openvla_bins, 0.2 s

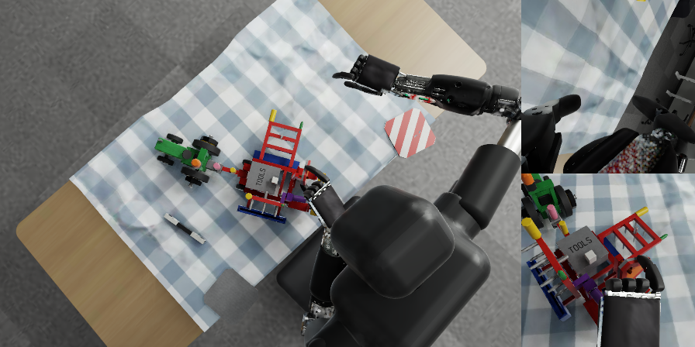R 214 -249 993, -69 -17 70, -69 -15 -71, 50, tips 15 12 147, -2 86 141, -2 40 81, -17 39 79, -33 39 78. L 121 8 974, -45 -68 58, 4 -66 -75, 61, tips 8 8 147, 22 92 138, 14 40 79, 28 40 75, 44 41 72. Camera 1104, 0 -10 -99

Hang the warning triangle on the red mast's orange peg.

128 128 128 128 128 128 126 128 128 128 128 128 128 128 128 128 128 128 128 128 128 128 126 127 128 128 128 128 122 128 128 128 128 128 128 128 128 128 128 128 128 128 128 128
